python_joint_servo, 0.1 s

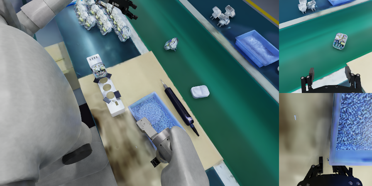R joints 70 56 -110 -116 8 51 46, 274 -198 16, 0 0 -100, 98 18 0, 19. L joints 8 44 -24 -96 -19 38 -48, 466 435 194, 77 -29 -57, -37 -93 -3, 71. Camera 170 -223 701, 21 42 -88, 90 -44 0
right.servo_j([1.219, 0.978, -1.911, -2.033, 0.146, 0.882, 0.800])
right.gripper.move(0.019)
left.servo_j([0.148, 0.772, -0.426, -1.684, -0.331, 0.670, -0.830])
left.gripper.move(0.071)

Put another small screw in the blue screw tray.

right.servo_j([1.216, 0.973, -1.911, -2.022, 0.146, 0.877, 0.799])
right.gripper.move(0.013)
